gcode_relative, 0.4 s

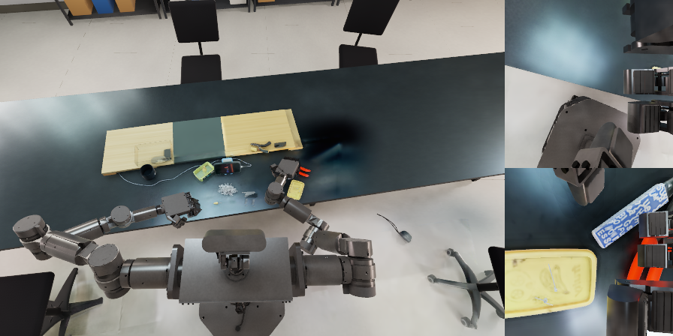R 562 -266 29, -4 -11 -99, -56 82 -7, 48, tips -59 -62 139, -70 -117 137, -46 -135 136, -5 -90 64. L 281 248 130, -29 4 -96, 74 -62 -25, 9, tips -57 97 113, -55 109 109, -30 132 119, -11 105 32. Camera -94 -28 1317, 47 -3 -88, -2 -100 2

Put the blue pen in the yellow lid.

T1 G91 G1 X0.6 Y0.8 Z-3.4 A0.0 B0.0 C0.0 S50.6
T2 G91 G1 X0.0 Y0.0 Z0.0 A0.0 B0.0 C0.0 S10.0
